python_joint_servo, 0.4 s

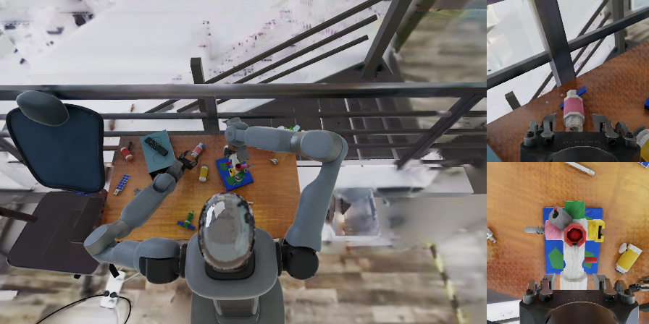R joints -115 -75 80 94 -10 35 -40, 519 -3 199, 25 9 -97, -35 94 -1, 56. L joints 35 -36 18 -94 -43 16 -4, 625 217 40, 81 -33 -48, -48 -84 -24, 55. Camera -157 -35 1370, 48 -1 -88, -2 -100 0
right.servo_j([-2.004, -1.311, 1.396, 1.638, -0.171, 0.603, -0.696])
right.gripper.move(0.056)
left.servo_j([0.603, -0.626, 0.316, -1.635, -0.758, 0.287, -0.073])
left.gripper.move(0.055)

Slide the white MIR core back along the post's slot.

right.servo_j([-2.052, -1.294, 1.414, 1.659, -0.219, 0.547, -0.704])
left.gripper.move(0.056)
